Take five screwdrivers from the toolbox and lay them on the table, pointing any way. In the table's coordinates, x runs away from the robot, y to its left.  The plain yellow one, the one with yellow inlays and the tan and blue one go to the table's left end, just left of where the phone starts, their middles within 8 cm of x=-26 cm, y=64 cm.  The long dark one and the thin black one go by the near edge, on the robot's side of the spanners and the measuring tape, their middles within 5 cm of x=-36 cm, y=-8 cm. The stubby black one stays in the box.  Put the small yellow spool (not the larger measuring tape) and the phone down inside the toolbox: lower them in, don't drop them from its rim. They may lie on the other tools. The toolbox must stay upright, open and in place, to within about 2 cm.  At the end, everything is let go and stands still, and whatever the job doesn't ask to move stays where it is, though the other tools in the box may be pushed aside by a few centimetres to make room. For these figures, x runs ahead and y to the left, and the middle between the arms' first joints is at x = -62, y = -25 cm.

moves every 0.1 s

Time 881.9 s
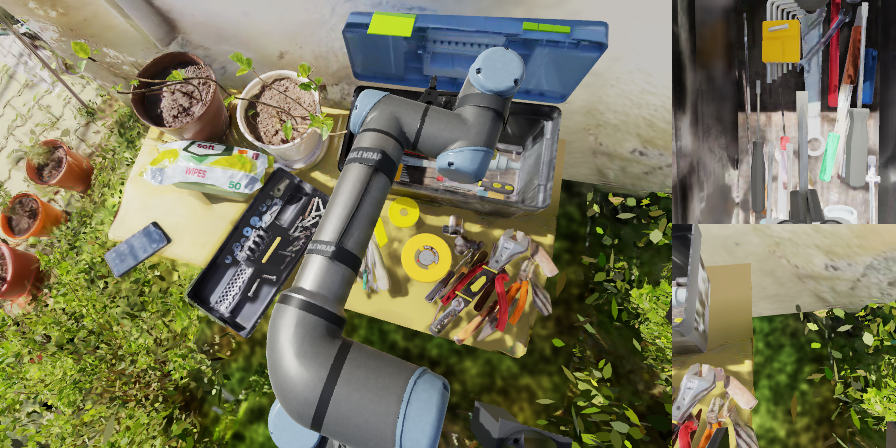C577 R617678252511588547597500477087 L537729335494600502522499597006

L460453419499482496494
L444474412499479497494
L435487408499478497494
L427496410499478498494
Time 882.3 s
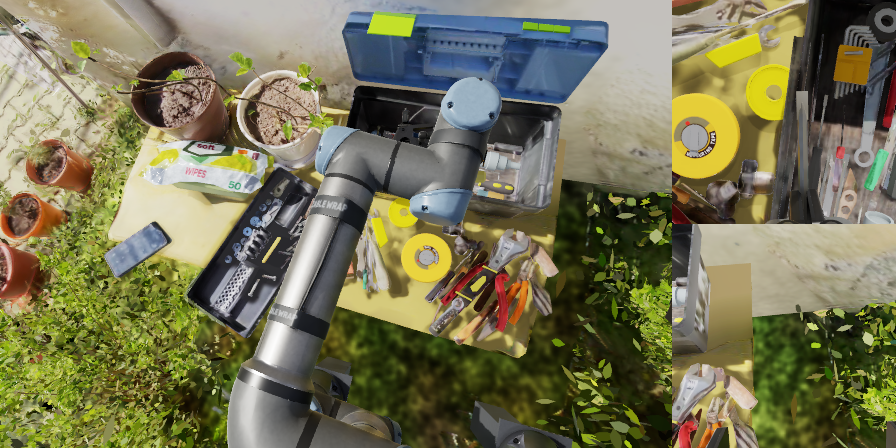C577 R617678252511588547597500477087 L525717313497600501505500600006

L422500413500477498494
L415504421500477498494
L409506428500476498494
L402508440500476498494
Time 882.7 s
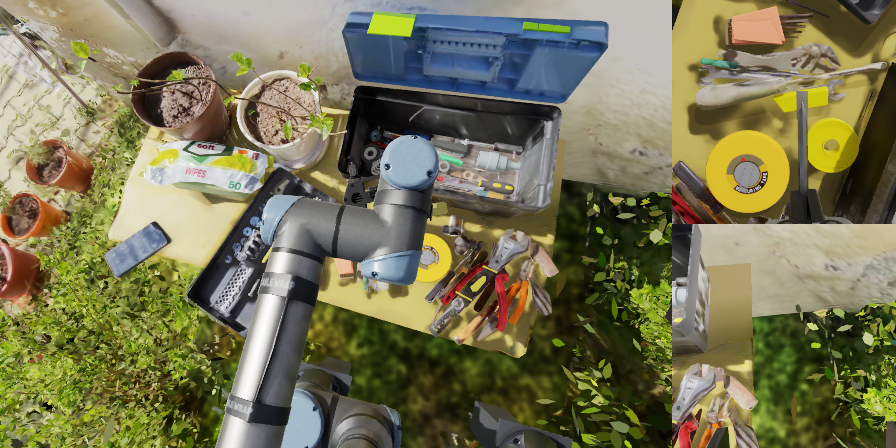C577 R617678252511588547597500477087 L505716294499600500486499599006

L396509450500476498494
L391510464500476499494
L388511475499477499494
L386512487499478500494
